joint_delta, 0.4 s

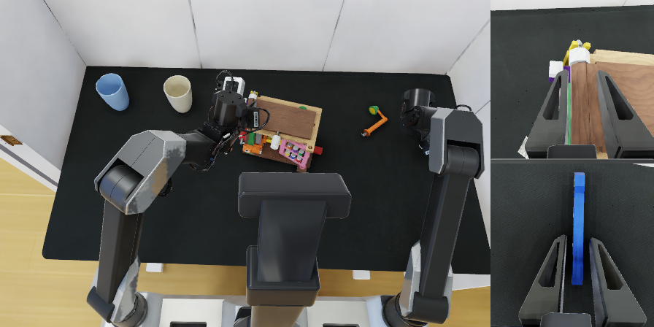R joints -9 137 -92 18 -42 68, 447 -512 15, 10 -70 -71, -99 -13 0, 23. L joints -36 118 -70 -27 16 -15, 474 46 175, 81 -31 -50, -24 -95 20, 27. Camera -30 40 968, 39 1 -92, 1 -100 -1

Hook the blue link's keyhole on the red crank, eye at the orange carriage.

R499500499502503499477 L500500500500500500499
